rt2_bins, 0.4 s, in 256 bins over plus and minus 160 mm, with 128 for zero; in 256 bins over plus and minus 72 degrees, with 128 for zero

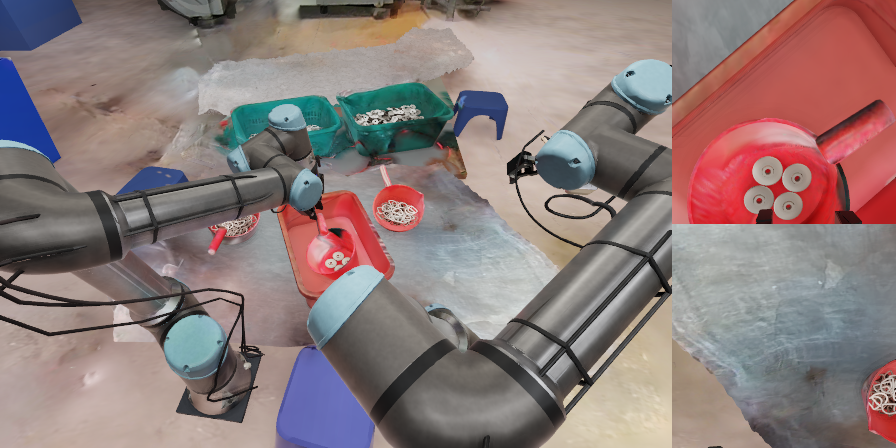R 373 -372 569, 47 0 -88, -1 100 0, 88. L 419 132 375, 11 -16 -98, 96 -26 15, 36. Camera -264 -16 1024, 70 9 -71, 13 -99 0

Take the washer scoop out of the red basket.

0 128 128 128 128 128 128 0 134 95 103 135 122 81 149
